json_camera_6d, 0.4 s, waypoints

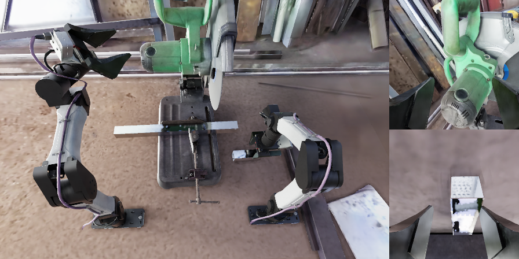R 270 94 954, -3 51 86, 7 86 -51, 66. L -211 -236 577, 81 -56 -17, 54 83 -15, 81. Camera 910, 1 -50 -86
{"right": {"position": [0.270, 0.094, 0.954], "rotation": [0.997, -0.044, 0.056, 0.067, 0.856, -0.512], "gripper": 0.066}, "left": {"position": [-0.211, -0.236, 0.577], "rotation": [-0.225, -0.027, -0.974, 0.545, 0.825, -0.149], "gripper": 0.081}}

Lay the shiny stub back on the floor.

{"right": {"position": [0.307, 0.053, 0.881], "rotation": [0.998, -0.050, 0.048, 0.068, 0.857, -0.511], "gripper": 0.066}, "left": {"position": [-0.211, -0.236, 0.577], "rotation": [-0.226, -0.030, -0.974, 0.544, 0.825, -0.151], "gripper": 0.080}}
